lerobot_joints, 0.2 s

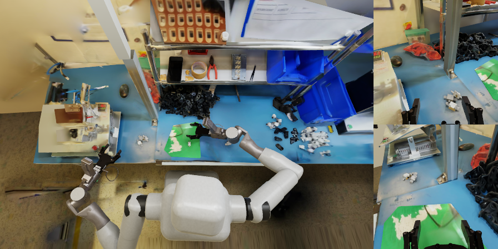R joints 55 52 -81 -103 60 9 23, 402 25 100, 19 90 -38, 96 -26 -13, 69. L joints 51 16 -70 -123 -39 21 -67, 258 432 199, 88 -38 -27, -39 -92 2, 70. Camera 72 30 1203, 32 1 -95, 3 -100 -1
{"right_j1.pos": 55.1, "right_j2.pos": 51.9, "right_j3.pos": -81.2, "right_j4.pos": -103.3, "right_j5.pos": 60.1, "right_j6.pos": 9.2, "right_j7.pos": 22.9, "right_grip.pos": 98, "left_j1.pos": 50.5, "left_j2.pos": 15.6, "left_j3.pos": -69.6, "left_j4.pos": -122.9, "left_j5.pos": -38.7, "left_j6.pos": 21.0, "left_j7.pos": -66.8, "left_grip.pos": 100}

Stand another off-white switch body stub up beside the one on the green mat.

{"right_j1.pos": 65.2, "right_j2.pos": 55.4, "right_j3.pos": -90.1, "right_j4.pos": -108.2, "right_j5.pos": 70.8, "right_j6.pos": 15.1, "right_j7.pos": 11.4, "right_grip.pos": 100, "left_j1.pos": 50.5, "left_j2.pos": 15.6, "left_j3.pos": -69.6, "left_j4.pos": -122.9, "left_j5.pos": -38.7, "left_j6.pos": 21.0, "left_j7.pos": -66.8, "left_grip.pos": 100}
